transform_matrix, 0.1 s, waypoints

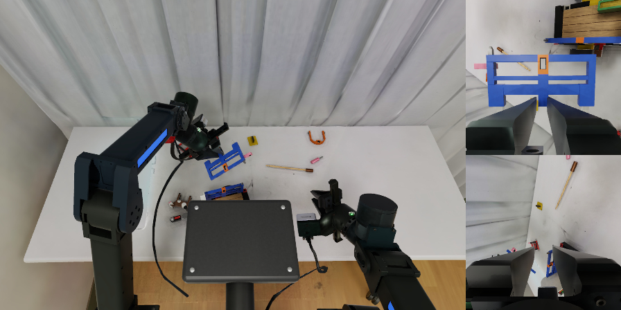R 288 -191 222, 74 35 -57, -53 -21 -82, 24. L 436 58 177, 8 -56 -82, -24 79 -56, 12. Camera 21 13 852, 52 1 -85, 2 -100 0
right matrix: 0.410 -0.531 0.741 0.288 -0.911 -0.213 0.352 -0.191 -0.029 -0.820 -0.571 0.222; gripper: 0.024
left matrix: -0.966 -0.244 0.080 0.436 -0.246 0.789 -0.563 0.058 0.075 -0.564 -0.823 0.177; gripper: 0.012

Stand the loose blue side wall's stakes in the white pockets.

right matrix: 0.615 -0.311 0.725 0.296 -0.749 -0.519 0.413 -0.163 0.248 -0.796 -0.552 0.220; gripper: 0.025
left matrix: -0.994 -0.039 0.100 0.438 -0.098 0.716 -0.692 -0.008 -0.044 -0.697 -0.715 0.206; gripper: 0.000
